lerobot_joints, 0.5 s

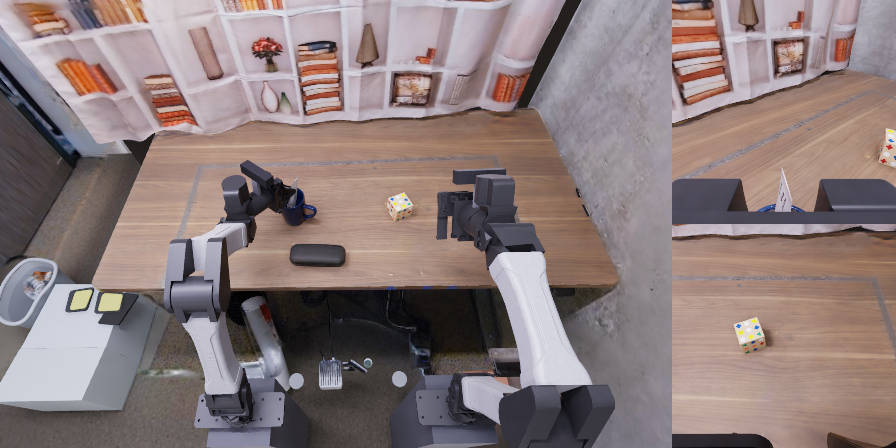R joints 0 72 72 -41 -1 -1, 338 -251 235, 75 1 -66, 2 -100 0, 74. L joints 1 116 70 34 40 7, 542 154 130, 76 -63 -17, -64 -77 3, 13. Camera -105 7 913, 56 2 -83, -1 -100 -3
{"right_j1.pos": -0.3, "right_j2.pos": 71.8, "right_j3.pos": 71.8, "right_j4.pos": -41.1, "right_j5.pos": -0.9, "right_j6.pos": -1.1, "right_grip.pos": 100, "left_j1.pos": 0.7, "left_j2.pos": 116.4, "left_j3.pos": 69.6, "left_j4.pos": 34.0, "left_j5.pos": 40.2, "left_j6.pos": 6.7, "left_grip.pos": 17}

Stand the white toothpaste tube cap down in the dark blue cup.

{"right_j1.pos": -0.3, "right_j2.pos": 71.8, "right_j3.pos": 71.8, "right_j4.pos": -41.1, "right_j5.pos": -0.9, "right_j6.pos": -1.1, "right_grip.pos": 100, "left_j1.pos": 0.7, "left_j2.pos": 116.6, "left_j3.pos": 68.1, "left_j4.pos": 33.3, "left_j5.pos": 40.4, "left_j6.pos": 6.1, "left_grip.pos": 13}
